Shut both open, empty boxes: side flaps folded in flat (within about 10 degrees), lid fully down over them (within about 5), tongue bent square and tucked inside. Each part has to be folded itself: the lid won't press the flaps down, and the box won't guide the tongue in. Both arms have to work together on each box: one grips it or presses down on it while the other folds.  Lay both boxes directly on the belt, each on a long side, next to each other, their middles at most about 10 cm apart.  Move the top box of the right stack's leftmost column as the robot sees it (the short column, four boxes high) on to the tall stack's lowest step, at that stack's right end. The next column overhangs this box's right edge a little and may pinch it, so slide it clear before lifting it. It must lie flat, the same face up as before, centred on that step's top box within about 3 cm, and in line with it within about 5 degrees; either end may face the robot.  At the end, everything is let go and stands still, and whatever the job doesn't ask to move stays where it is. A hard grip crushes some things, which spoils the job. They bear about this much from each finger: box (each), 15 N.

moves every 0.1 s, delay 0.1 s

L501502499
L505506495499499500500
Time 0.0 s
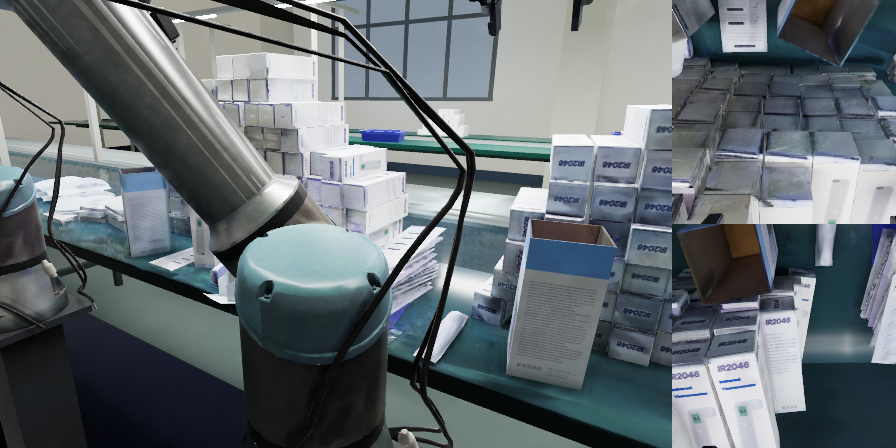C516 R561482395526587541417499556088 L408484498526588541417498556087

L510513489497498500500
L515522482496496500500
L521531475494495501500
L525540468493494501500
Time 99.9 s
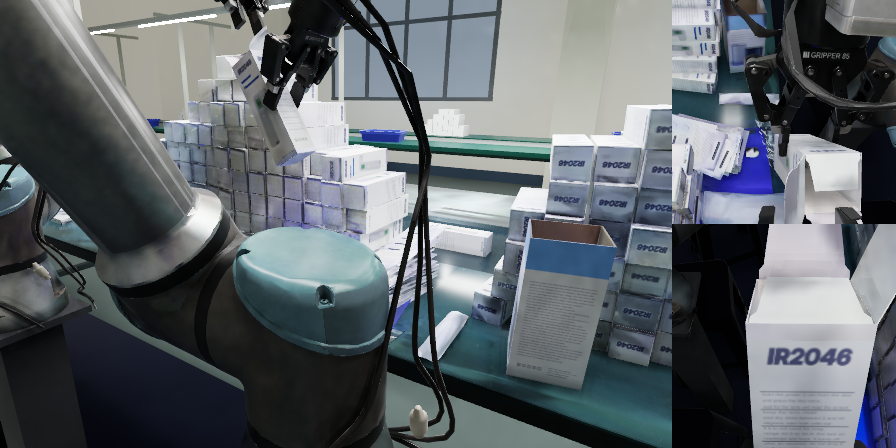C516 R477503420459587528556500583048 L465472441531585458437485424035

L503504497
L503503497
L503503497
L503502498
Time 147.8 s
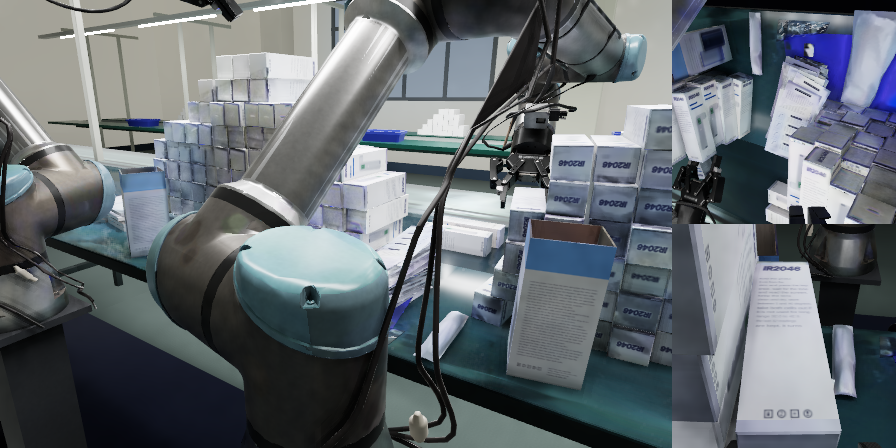C516 R581547433467564431410500544063 L460468436562578509429550549005

R497501501500494500500
R497501501500496500500
hold
hold
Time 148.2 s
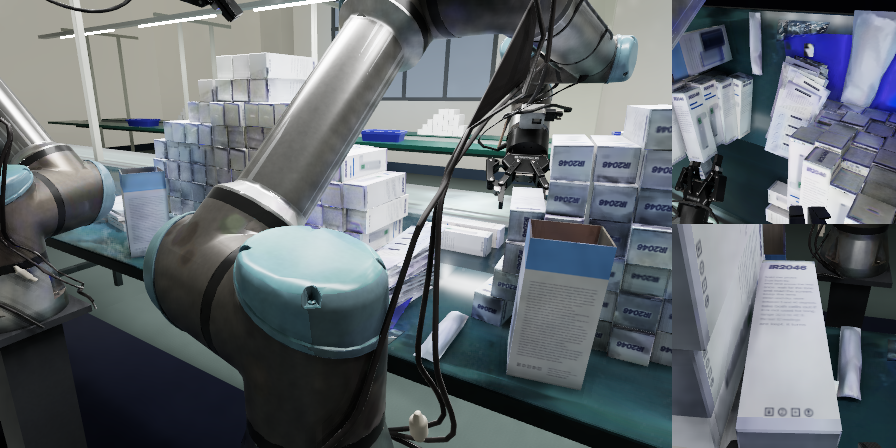C516 R580547433470564430408500539063 L460468436562578509429550549005

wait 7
R501499499
R502500498
R502500497
R502500496
R502500496
R502500497500499500486
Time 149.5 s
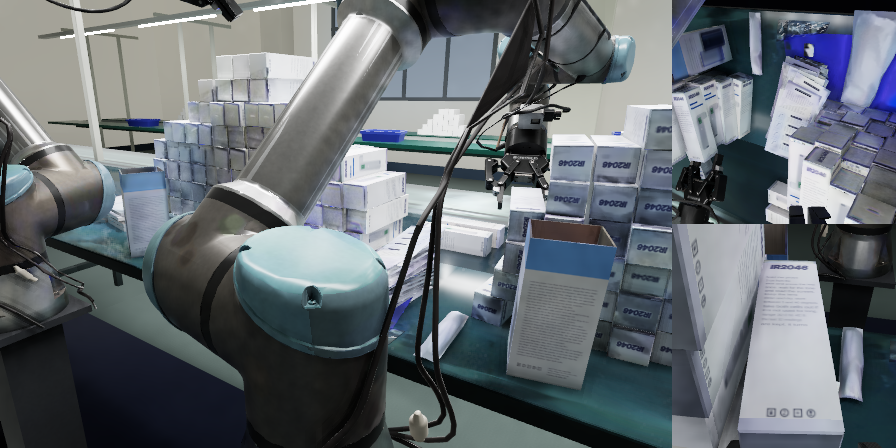C516 R580547433471564429408500538063 L460468436562578509429550549005

R501500498500499500486
R501500499500500500486
hold
R500500500500500500493
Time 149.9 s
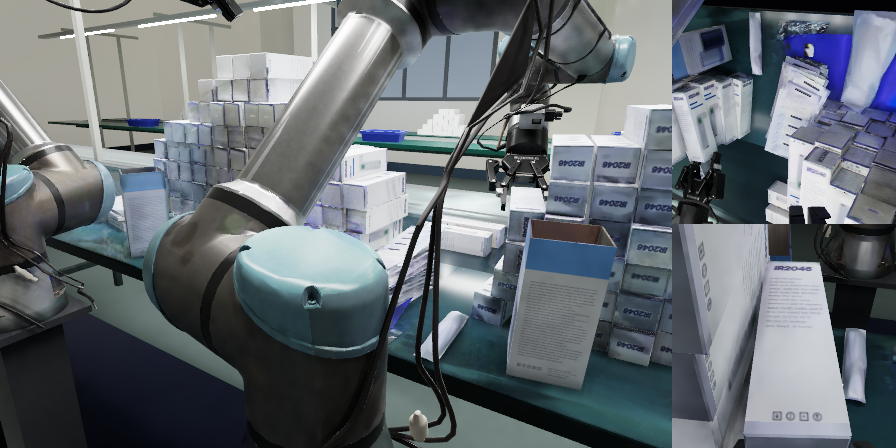C516 R581547432471564429407500538052 L460468436562578509429550549005

hold
hold
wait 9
R500500500500500500506
R501500500500500500506
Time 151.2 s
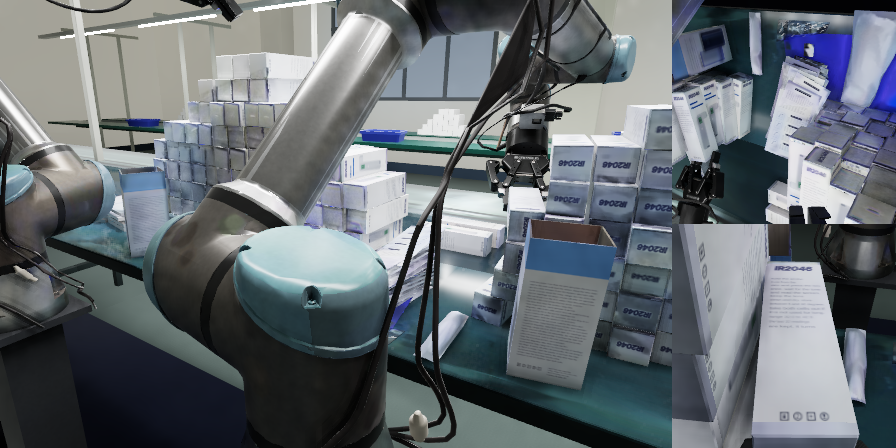C516 R580547432471564429407500538048 L460468436562578509429550549005

R501500500500500500506
R501500500500500500506
hold
hold
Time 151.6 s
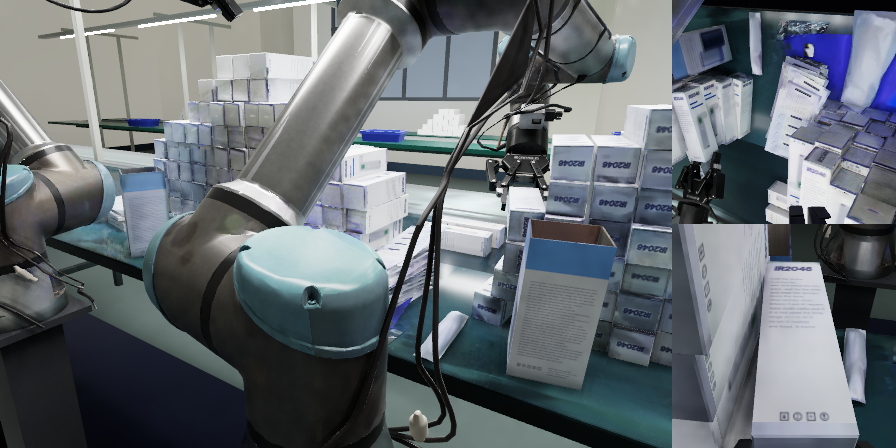C516 R580547432471564429407500538055 L460468436562578509429550549005

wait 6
R500500500500500500493
R499500500500500500493
R499500500500500500493
hold
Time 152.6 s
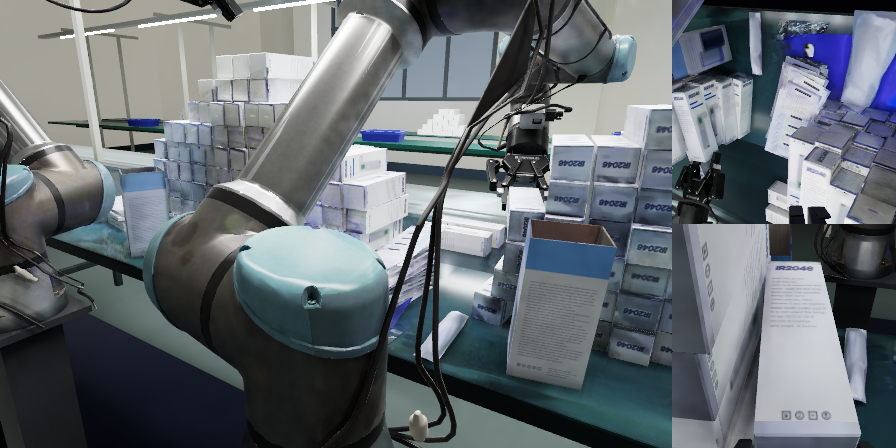C516 R581547432471564429407500538053 L460468436562578509429550549005

hold
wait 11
R503499505
R506499510500501500500
R508499514
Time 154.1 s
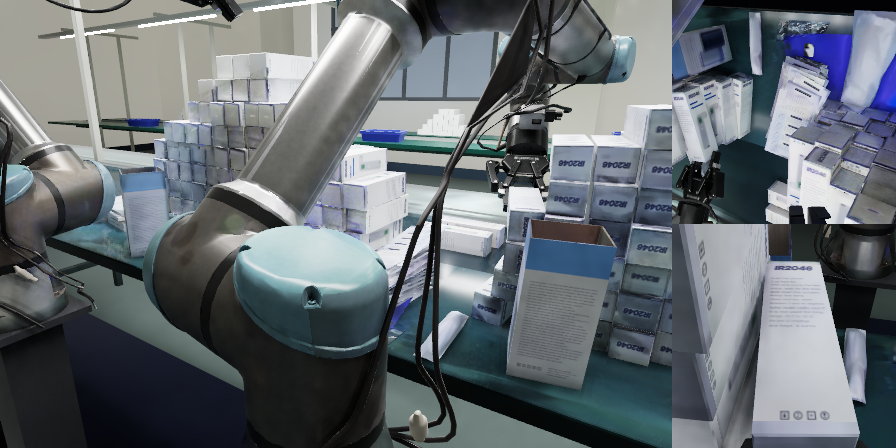C516 R581547433471564429407500538048 L460468436562578509429550549005

R509501515500502500500
R509502515
R508502514
R508502513500502501500
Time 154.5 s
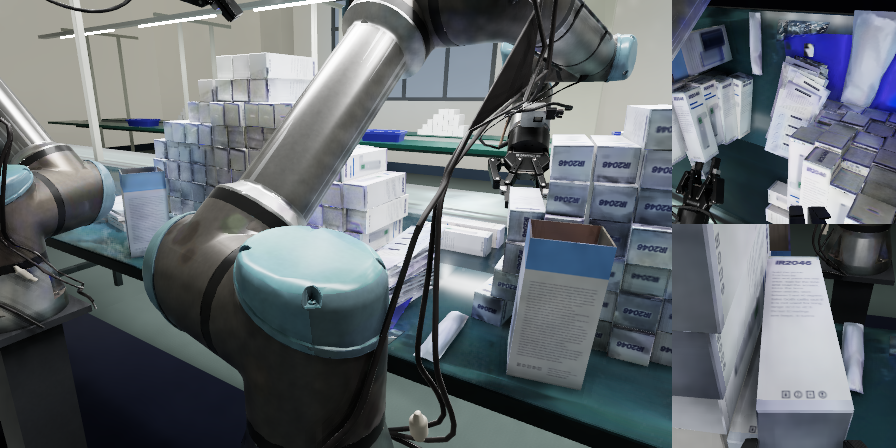C516 R583546436471565430408500539048 L460468436562578509429550549005

R507502512
R506502511
R506502510
R505502508
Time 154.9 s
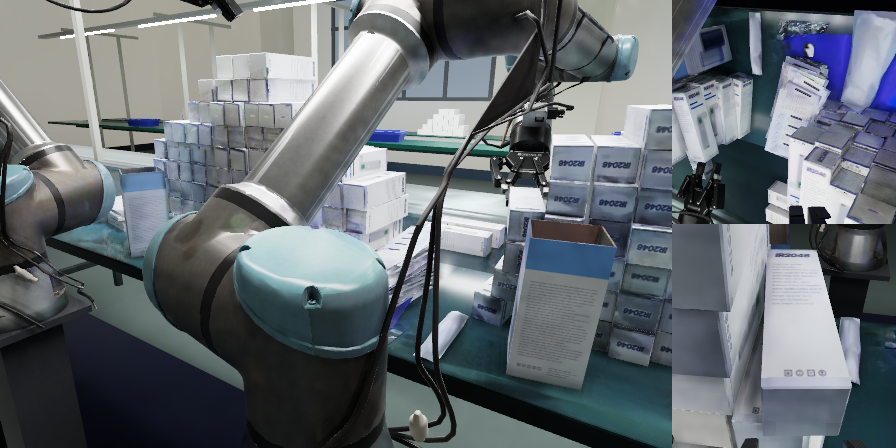C516 R584546439469565430408500540048 L460468436562578509429550549005

R505502508499501500500
R504502507
R504502507
R504502506
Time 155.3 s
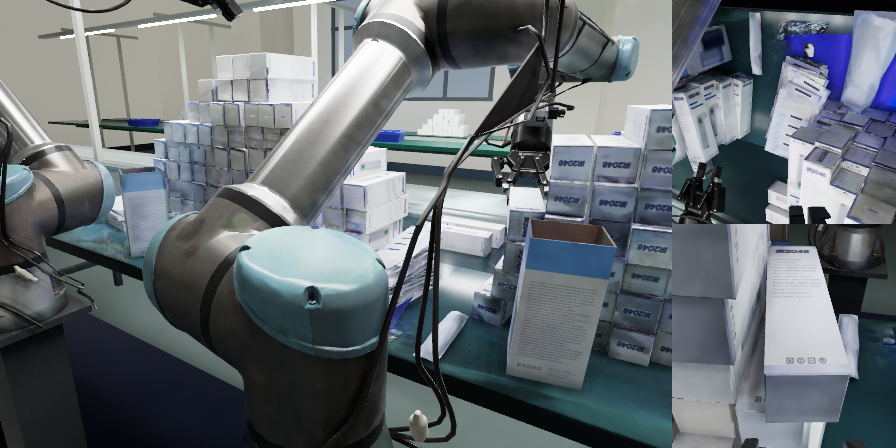C516 R585546441469565430409500540048 L460468436562578509429550549005

R503502505
R503502505
R503502504500501500500
R503502504
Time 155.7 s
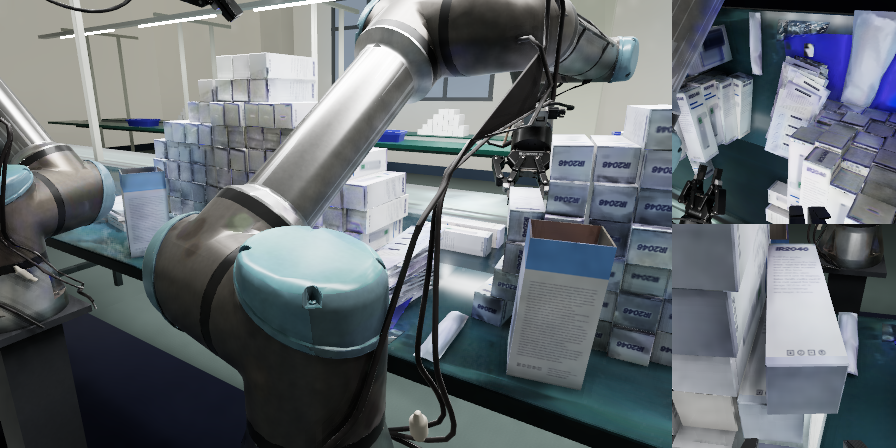C516 R586546442469564430409500541048 L460468436562578509429550549005

R503502504
R503502504
R503502504
R503502503
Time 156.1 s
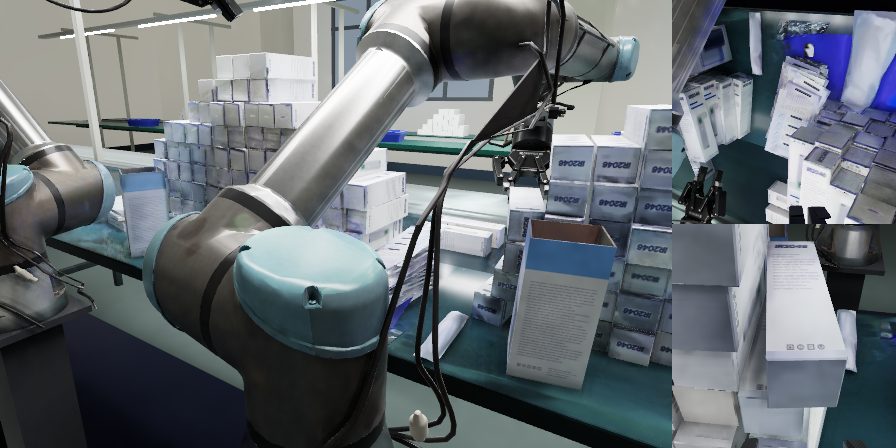C516 R587546443469565430409500541048 L460468436562578509429550549005

R502502503
R502502503
R502502503
R502502504500501501500
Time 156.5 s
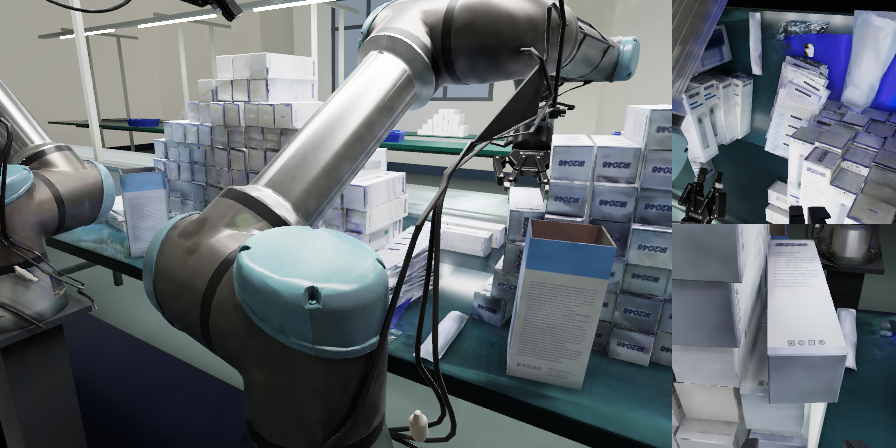C516 R587546444469565431409500541048 L460468436562578509429550549005

R502502503
R502502502
R501503501
R501503500
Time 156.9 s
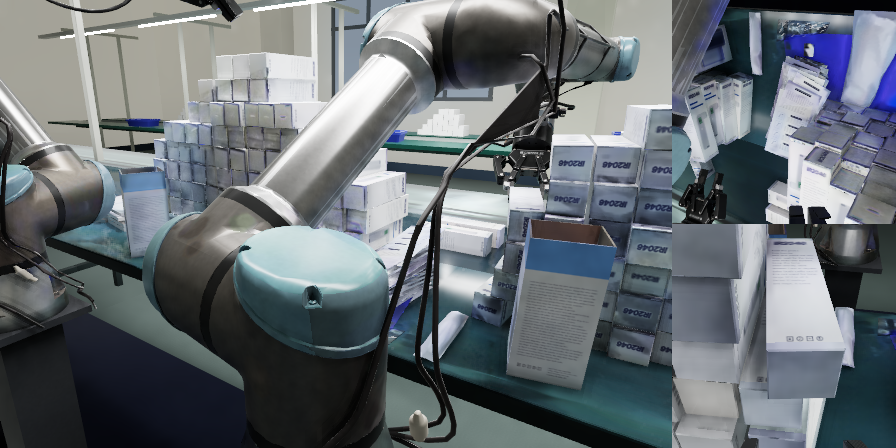C516 R587546445468565431409500542048 L460468436562578509429550549005

R501502500
hold
hold
hold
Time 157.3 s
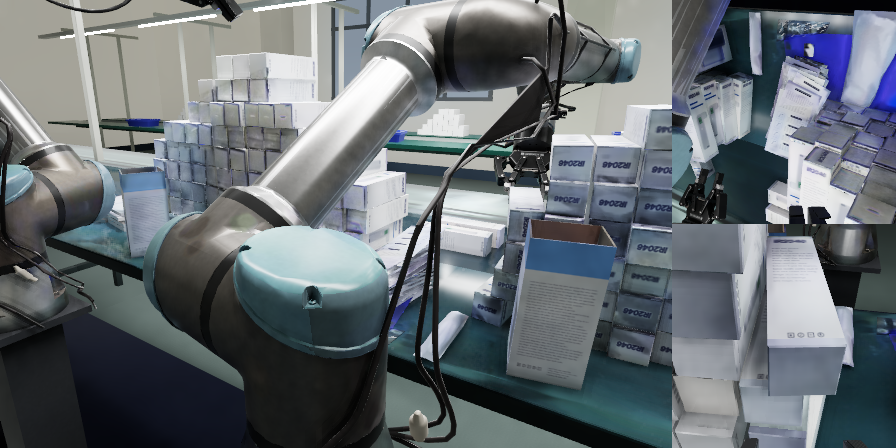C516 R588547445467565431409499542048 L460468436562578509429550549005

hold
hold
R497500495500499500511
R493500490500498500511
R491499485500497499511
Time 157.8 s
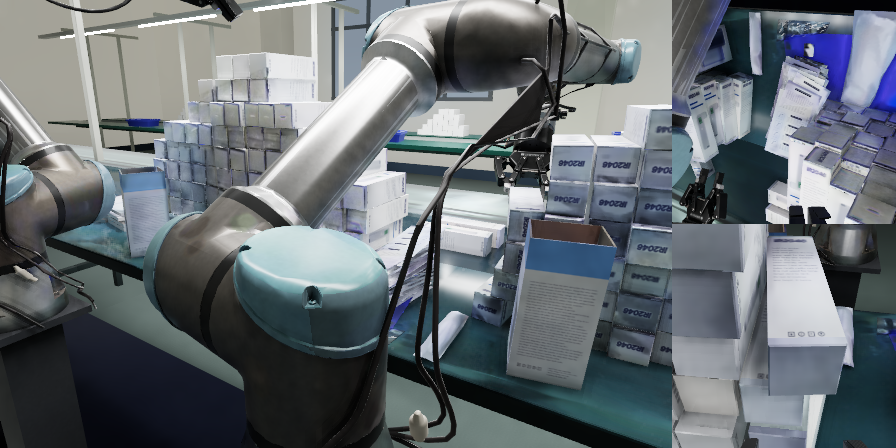C516 R588547445467564431409499542048 L460468436562578509429550549005

R489497483500497499511
R489497483500497499506
R489497484500497500500
R490498486500497500500
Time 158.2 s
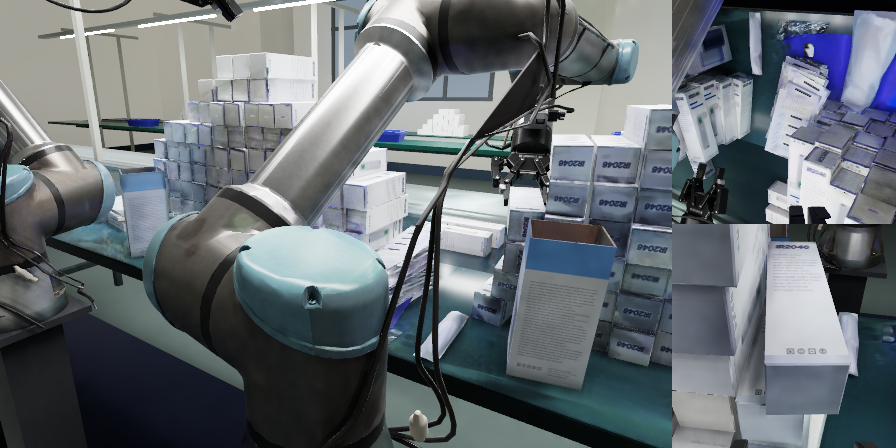C516 R585547441469564430408500540059 L460468436562578509429550549005

R491498487
R492498488
R493498488
R494498489
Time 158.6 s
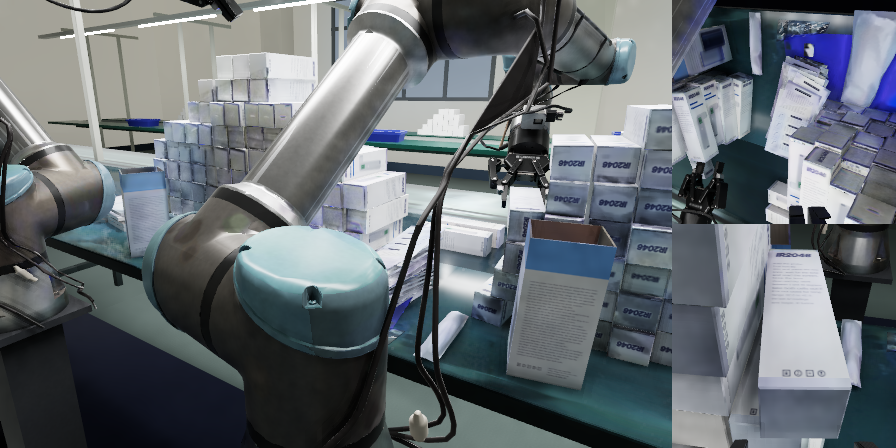C516 R583547438470564429408499539059 L460468436562578509429550549005

R495498490
R496498490
R497499491
R497499492
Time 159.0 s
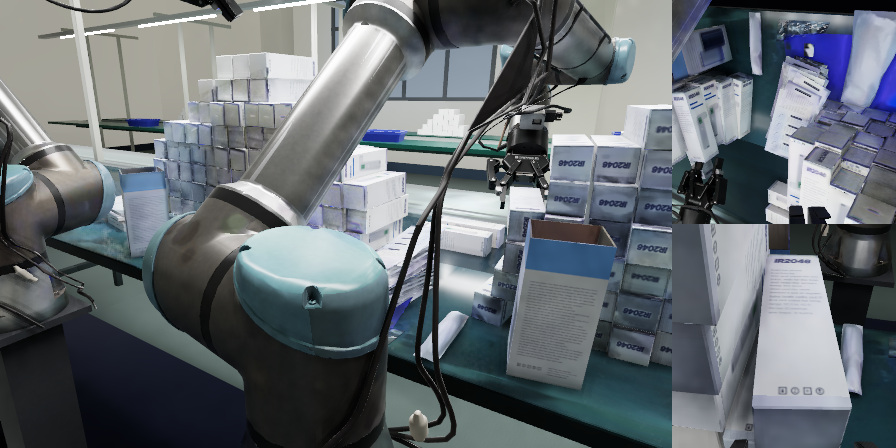C516 R582547435470564429408499538059 L460468436562578509429550549005

R498499493
R498498494
R498498494
R498498495
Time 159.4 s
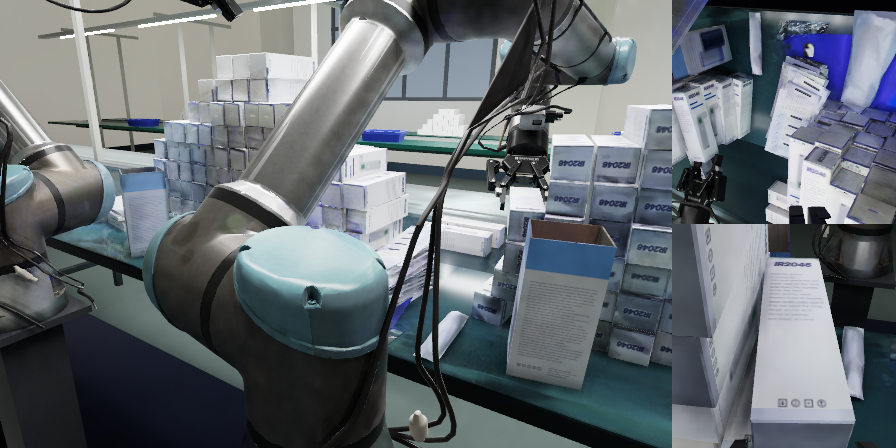C516 R581547434470564429408499538059 L460468436562578509429550549005

R498498495
R498498495
R499498496
R499498496500499499500
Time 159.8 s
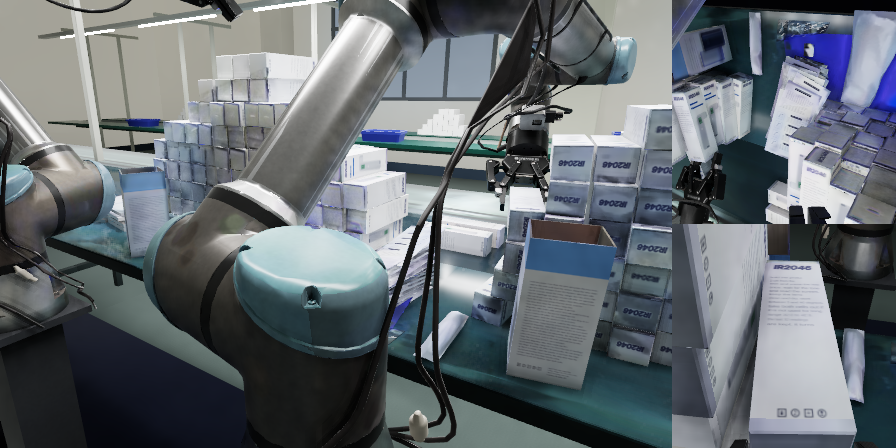C516 R580547433470564429408499538059 L460468436562578509429550549005

R499498496
R499499496
R498499496
R498499496
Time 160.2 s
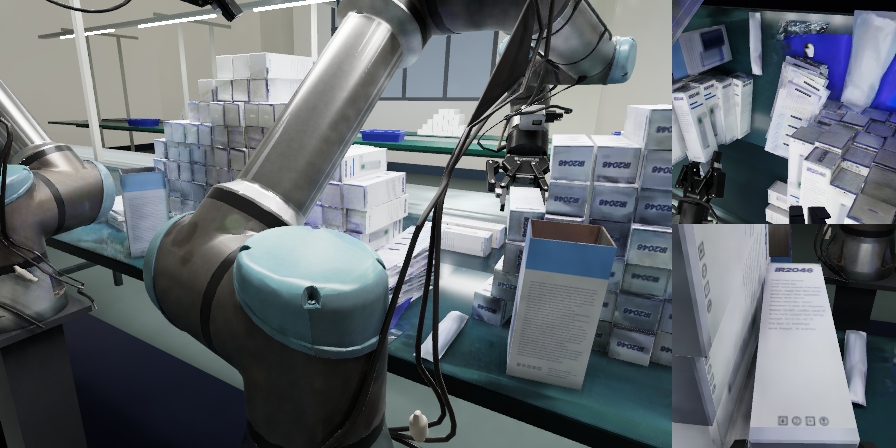C516 R580547432471564429407500538059 L460468436562578509429550549005

R498498496
R498498497
R499498498
R500498498
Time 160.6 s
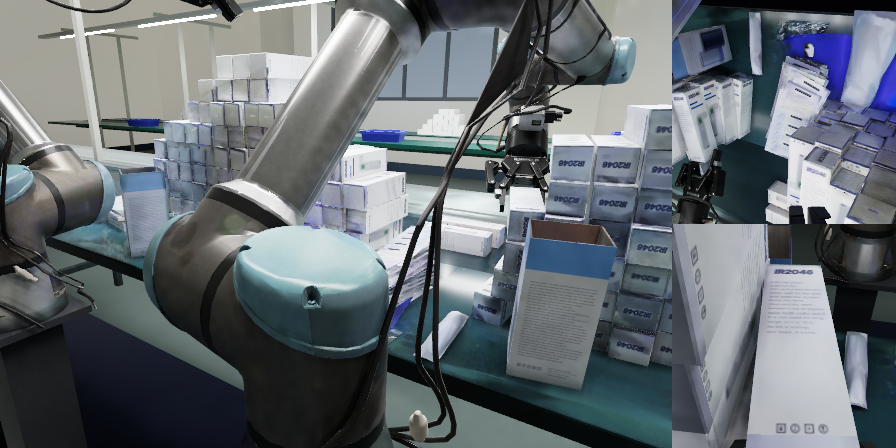C516 R580547431471564429407500537059 L460468436562578509429550549005

R500498499
hold
hold
hold
hold
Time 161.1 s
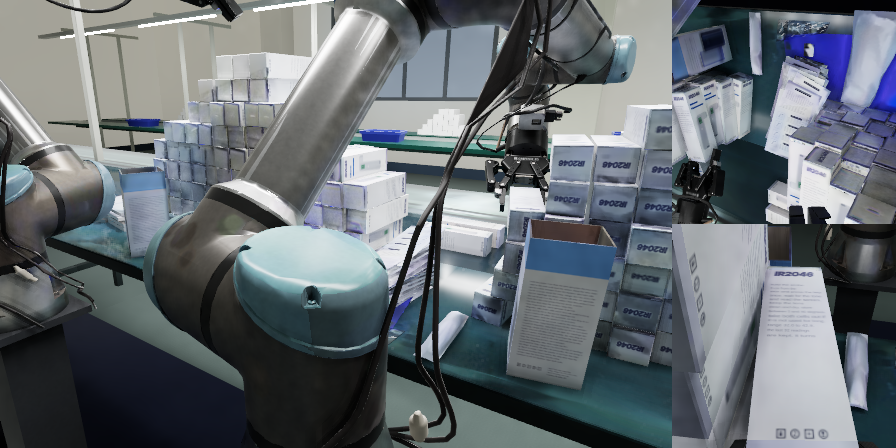C516 R580547430471564429407500537059 L460468436562578509429550549005

hold
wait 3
R500501500500500500489
R500501500500500500489
R500501500500500500489
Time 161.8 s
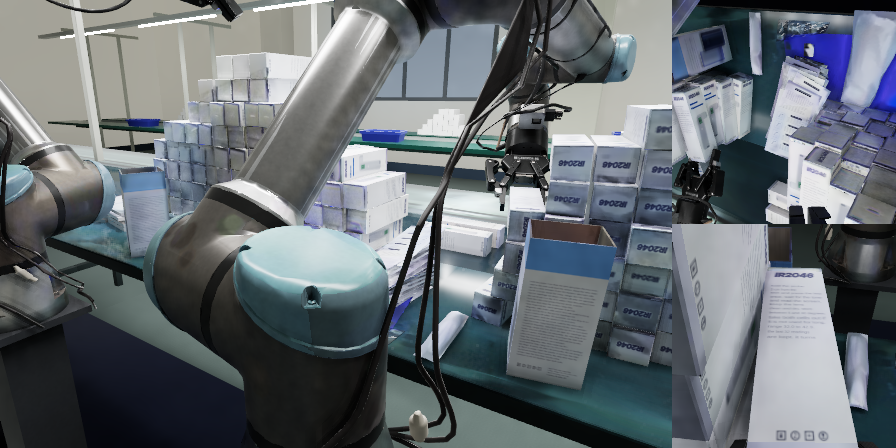C516 R580547430472564429407500537059 L460468436562578509429550549005

hold
R500500500500500500494
hold
hold
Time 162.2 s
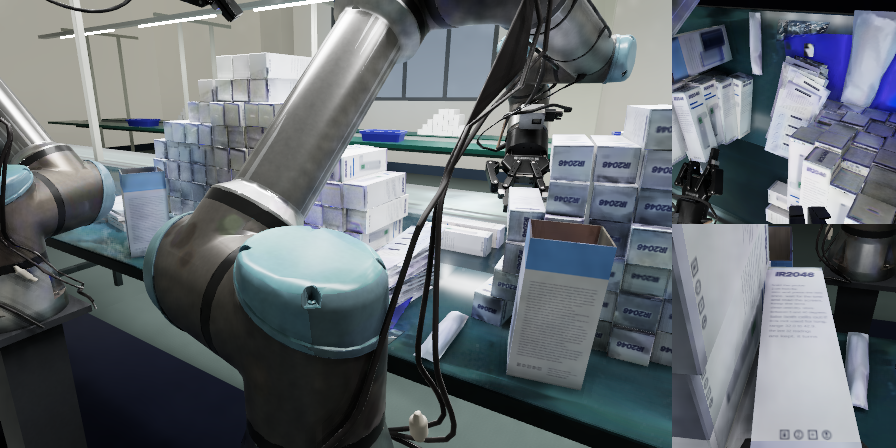C516 R580547430472564429407500537048 L460468436562578509429550549005

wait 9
R502500505
R504500510
R505500514
R507502518
R506501515
R506501515
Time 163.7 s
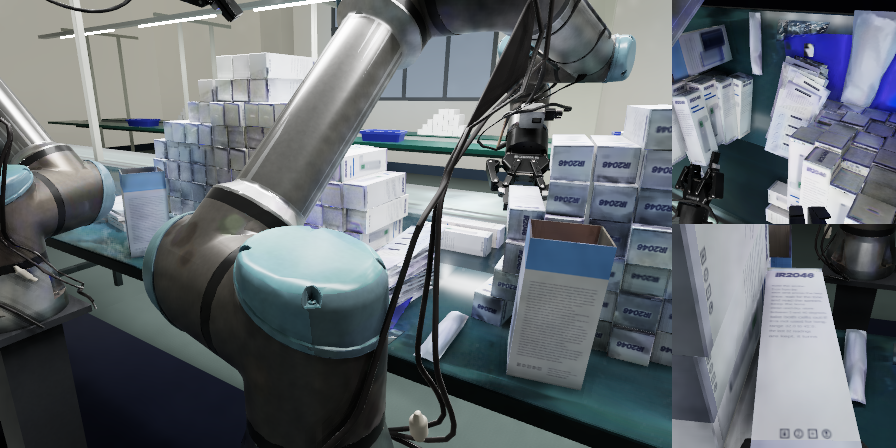C516 R581547433471564429407500537048 L460468436562578509429550549005

R505501514
R505501513
R504501510
R504501510
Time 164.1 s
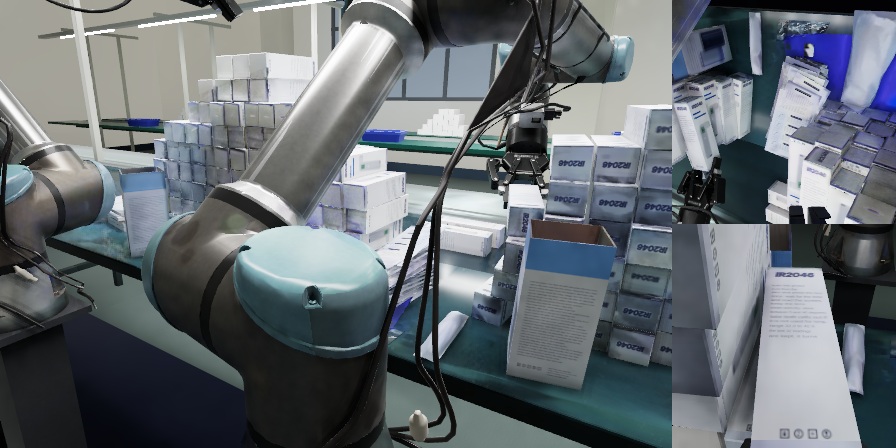C516 R582547436471564429407500537048 L460468436562578509429550549005

R505501509
R505501509500501500500
R506501508
R505501508
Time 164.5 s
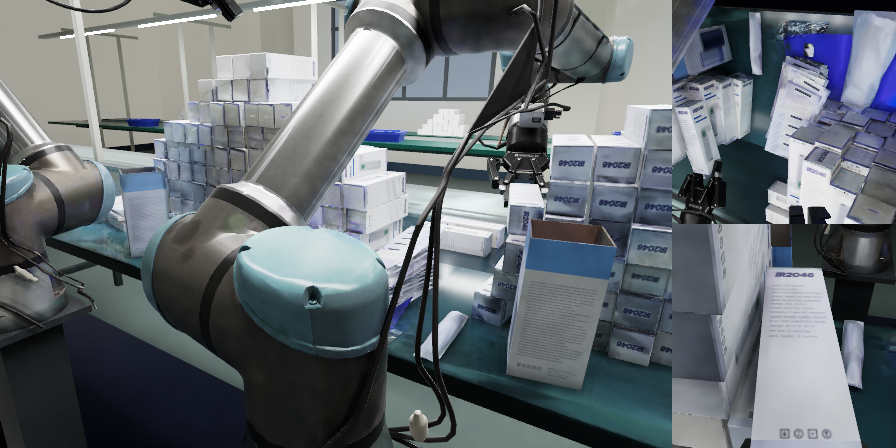C516 R583547438471564429407500538048 L460468436562578509429550549005

R505501507500502500500
R505501506
R504501505
R504501504
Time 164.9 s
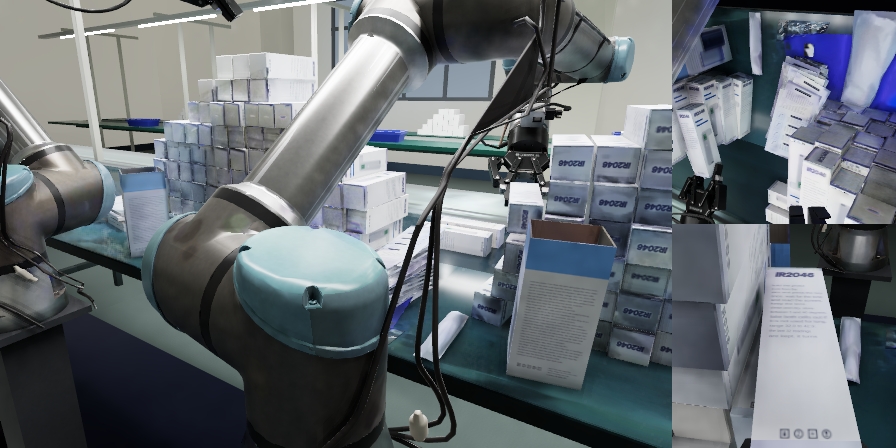C516 R584546440470564429408500539048 L460468436562578509429550549005

R504501504
R504501504
R504501504
R504501504500501500500
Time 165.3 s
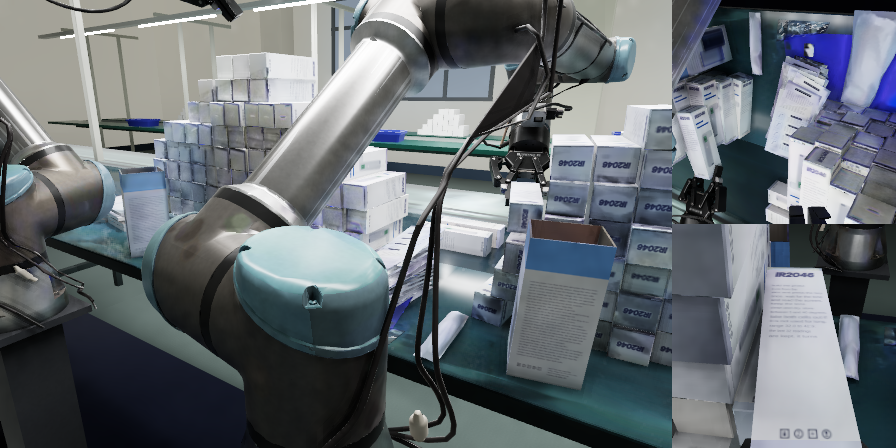C516 R585546441470564430408500539048 L460468436562578509429550549005

R504502503
R503502503
R503502503
R503501503
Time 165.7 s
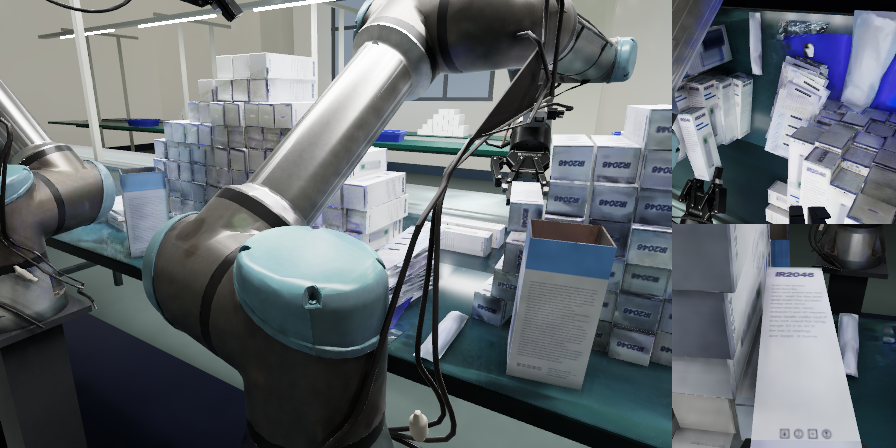C516 R585547442469564430408500540048 L460468436562578509429550549005

R503501504500501500500
R504501504
R504501504
R503501503
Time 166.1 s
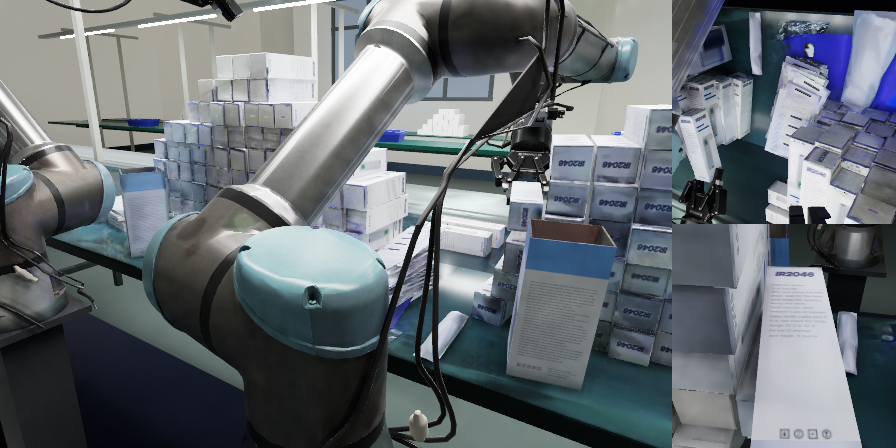C516 R586547443469564430409500541048 L460468436562578509429550549005

R502501502
R502501501
hold
hold
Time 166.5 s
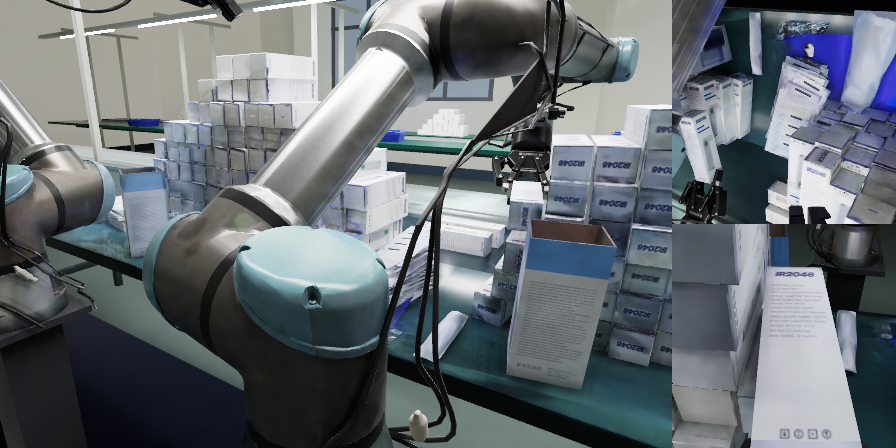C516 R586547443469564430409500541048 L460468436562578509429550549005

hold
hold
hold
hold
R500500499500500500512
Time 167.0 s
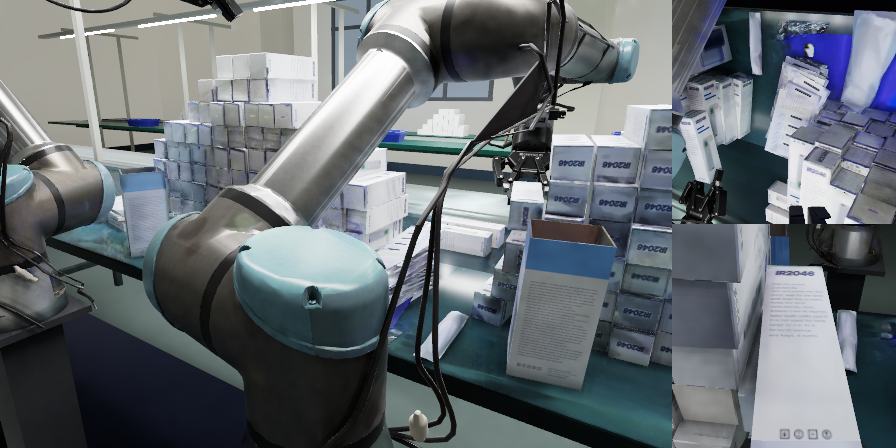C516 R587547443468564430409500541048 L460468436562578509429550549005

R500500499500500500512
R500500500500501500512
R499500500500500500512
R499500500500500500506
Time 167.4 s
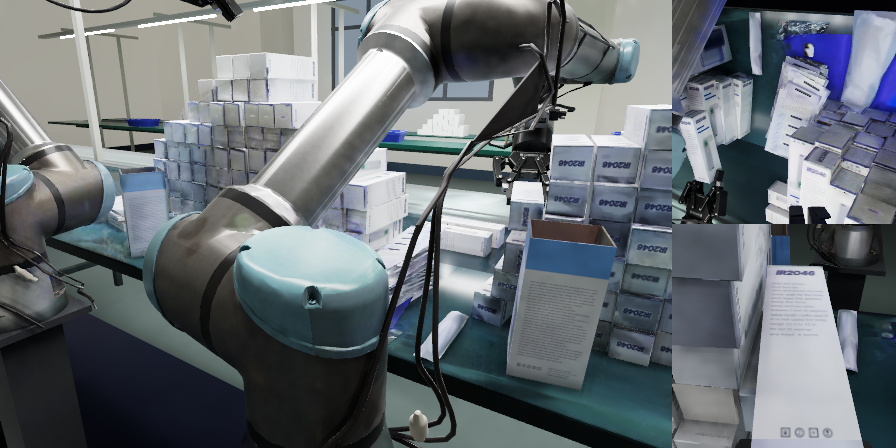C516 R587547443468564430409500541057 L460468436562578509429550549005

hold
hold
hold
hold
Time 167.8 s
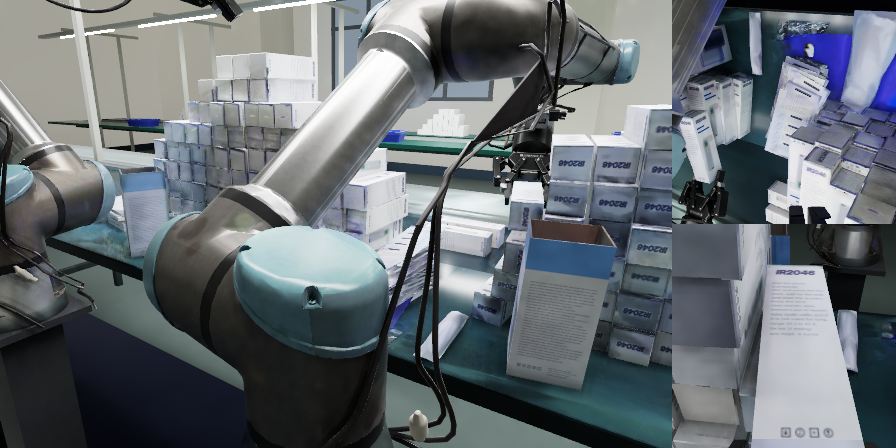C516 R587547443468564430409500541060 L460468436562578509429550549005

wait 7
R497495492507500497500
R493489483514500494500
R490484475520500491500
R487481469524500489500
R489485475520500491500
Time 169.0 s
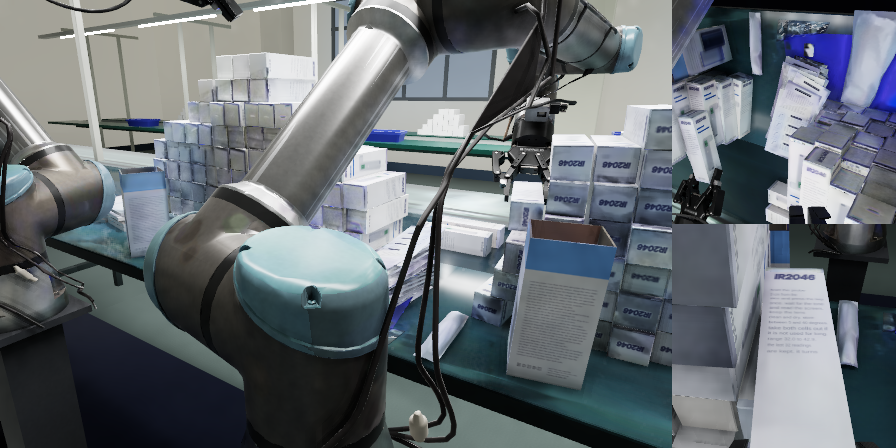C516 R585545440471572437409500541060 L460468436562578509429550549005

R492490482514500494500
R495495489508500497500
R498498494504500499500
R499500497
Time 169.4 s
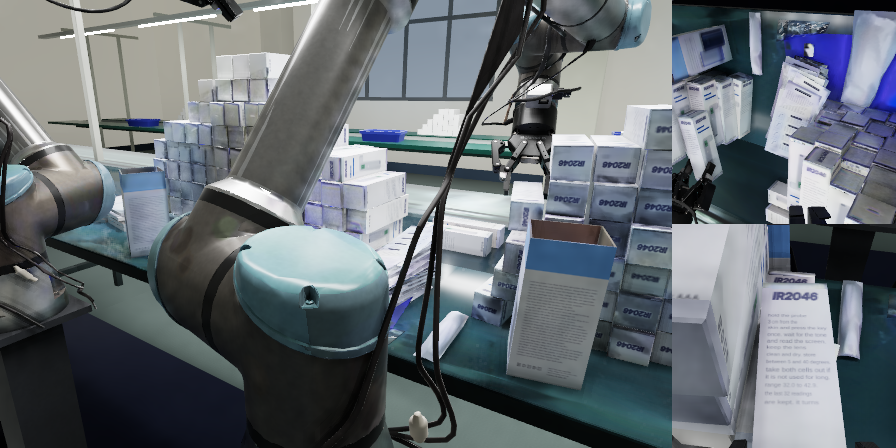C516 R583542436476581447409500541060 L460468436562578509429550549005

hold
hold
hold
hold
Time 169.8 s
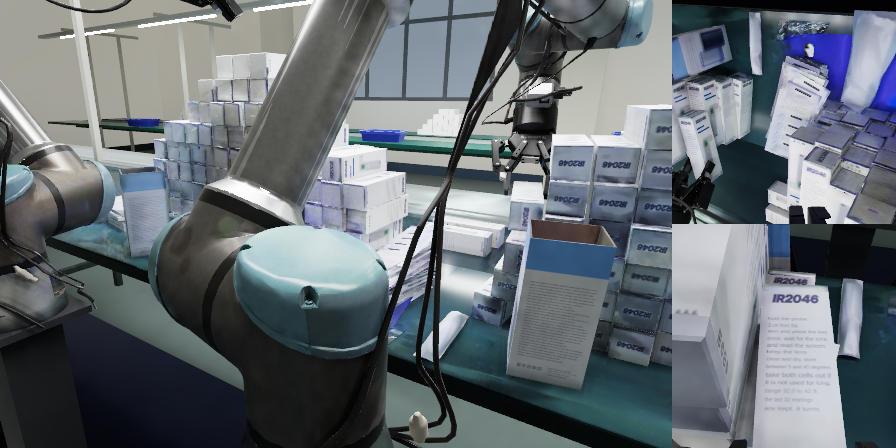C516 R583542435476582448409499541060 L460468436562578509429550549005

hold
hold
R500500500499500500488
R501500500499500500488
R500501500499500500488
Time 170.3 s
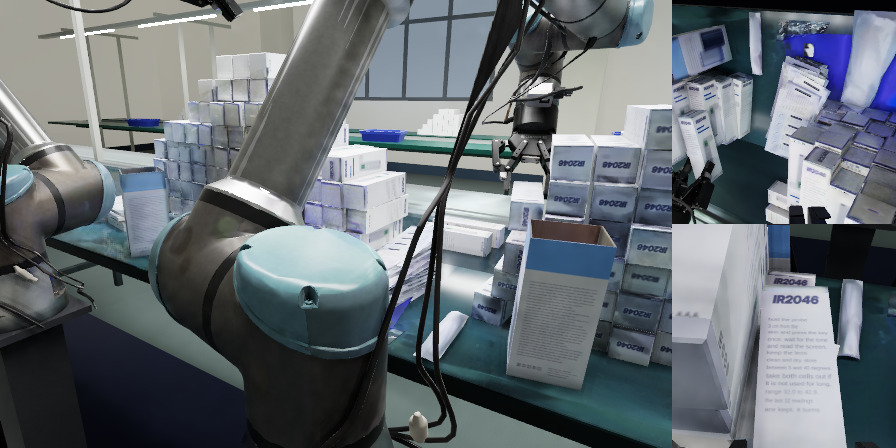C516 R583541435476582448409499541060 L460468436562578509429550549005

hold
R500501500500500500494
hold
hold
